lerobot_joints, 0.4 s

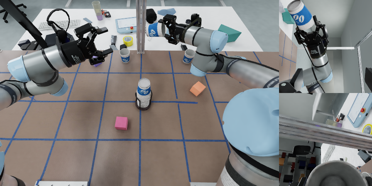R joints 86 -54 84 -190 -47 62, 834 -112 333, 72 63 -28, -6 -35 -93, 80. L joints -77 -110 -108 40 17 -92, 606 116 428, 51 -86 0, 0 0 100, 88. Camera 201 0 734, 49 0 -87, 1 -100 0
{"right_j1.pos": 86.2, "right_j2.pos": -53.8, "right_j3.pos": 83.9, "right_j4.pos": -189.9, "right_j5.pos": -47.5, "right_j6.pos": 62.1, "right_grip.pos": 91, "left_j1.pos": -76.9, "left_j2.pos": -109.8, "left_j3.pos": -108.2, "left_j4.pos": 40.1, "left_j5.pos": 16.8, "left_j6.pos": -91.6, "left_grip.pos": 100}

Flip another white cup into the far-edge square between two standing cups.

{"right_j1.pos": 92.5, "right_j2.pos": -42.3, "right_j3.pos": 66.5, "right_j4.pos": -163.9, "right_j5.pos": -72.9, "right_j6.pos": 35.8, "right_grip.pos": 91, "left_j1.pos": -76.9, "left_j2.pos": -109.8, "left_j3.pos": -108.2, "left_j4.pos": 40.1, "left_j5.pos": 16.8, "left_j6.pos": -91.6, "left_grip.pos": 100}
